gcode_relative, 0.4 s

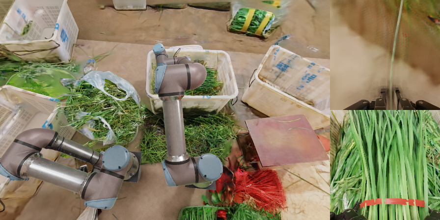R 746 -5 302, 11 -33 -94, -99 -3 -10, 87. L -75 501 21, 0 0 -100, 38 -92 0, 16. Camera -140 -5 1378, 46 2 -89, 9 -100 2

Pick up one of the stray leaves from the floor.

T1 G91 G1 X0.0 Y0.0 Z0.0 A0.0 B0.0 C0.0 S87.3
T2 G91 G1 X0.1 Y-0.9 Z-4.1 A0.0 B0.0 C0.0 S16.6
